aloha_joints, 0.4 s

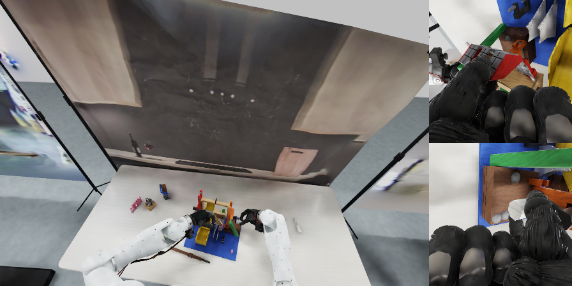R joints -74 -65 82 -85 -33 14 62, 460 -180 106, -23 88 -42, -67 17 72, 16, tips -1 -126 181, -7 -161 180, -4 -125 121, 9 -127 111, 20 -126 101. L joints 53 -43 -25 -109 -4 16 -7, 398 -26 192, -28 -91 -32, 92 -16 -35, 0, tips 12 134 178, 3 155 177, 1 125 124, 13 124 111, 23 124 101. Camera -57 -39 1274, 71 3 -71, 5 -100 1
[0.931, -0.756, -0.443, -1.907, -0.072, 0.285, -0.114, 0.00, 0.012, 0.134, 0.178, 0.003, 0.155, 0.177, 0.001, 0.125, 0.124, 0.013, 0.124, 0.111, 0.023, 0.124, 0.101, -1.287, -1.139, 1.437, -1.489, -0.574, 0.237, 1.088, 0.17, -0.001, -0.126, 0.181, -0.007, -0.161, 0.180, -0.004, -0.125, 0.121, 0.009, -0.127, 0.111, 0.020, -0.126, 0.101]

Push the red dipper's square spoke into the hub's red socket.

[0.917, -0.777, -0.441, -1.871, -0.068, 0.271, -0.124, 0.00, 0.011, 0.134, 0.178, 0.003, 0.155, 0.178, 0.001, 0.125, 0.124, 0.013, 0.124, 0.111, 0.023, 0.124, 0.101, -1.288, -1.140, 1.438, -1.491, -0.574, 0.236, 1.088, 0.00, -0.002, -0.126, 0.182, -0.007, -0.161, 0.181, -0.004, -0.125, 0.121, 0.009, -0.127, 0.110, 0.020, -0.126, 0.100]
